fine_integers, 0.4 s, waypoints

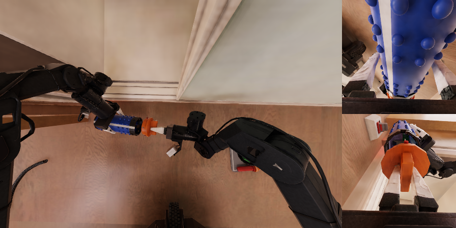R 281 80 161, 14 98 -14, 1 14 99, 15. L 304 247 141, -58 -17 -80, 81 -16 -56, 77. Camera 357 7 605, -3 0 -100, -1 -100 0
28095,8027,16081,1486,22972,19958,1502,30399,24691,14085,-20431,-18265,8299,7707

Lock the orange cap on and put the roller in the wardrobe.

28210,9135,16082,1426,22950,20029,0,30415,24704,14106,-20432,-18269,8291,3688
